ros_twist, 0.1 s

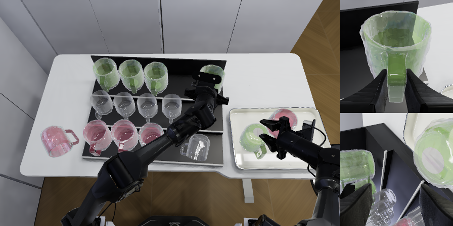R 305 -299 168, 68 46 -57, -58 -13 -80, 50. L 448 -118 189, 77 -20 -60, -25 -97 0, 18. Camera -7 -7 881, 46 3 -89, 2 -100 -2

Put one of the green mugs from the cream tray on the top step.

right_twist: {linear: {x: -0.100, y: -0.039, z: -0.066}, angular: {x: -0.62, y: -0.25, z: 0.33}}
right_gripper: {position: 0.050}
left_twist: {linear: {x: 0.033, y: -0.004, z: -0.049}, angular: {x: -0.03, y: -0.38, z: 0.36}}
left_gripper: {position: 0.000}
